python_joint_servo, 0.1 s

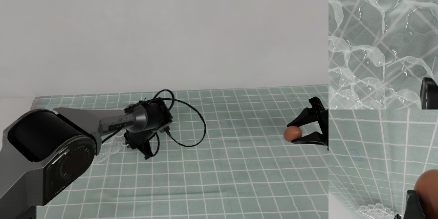R joints -19 100 -62 41 65 48, 328 -290 119, 18 56 -81, -98 6 -18, 42. L joints -33 122 -78 35 62 -4, 367 175 26, 20 46 -86, -73 -52 -45, 5. Camera 7 46 581, 67 3 -74, 0 -100 -4
right.servo_j([-0.333, 1.743, -1.074, 0.709, 1.141, 0.839])
right.gripper.move(0.042)
left.servo_j([-0.572, 2.127, -1.367, 0.618, 1.086, -0.071])
left.gripper.move(0.005)

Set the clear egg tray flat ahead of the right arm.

right.servo_j([-0.334, 1.743, -1.074, 0.711, 1.143, 0.838])
right.gripper.move(0.037)
left.servo_j([-0.572, 2.127, -1.366, 0.618, 1.084, -0.071])
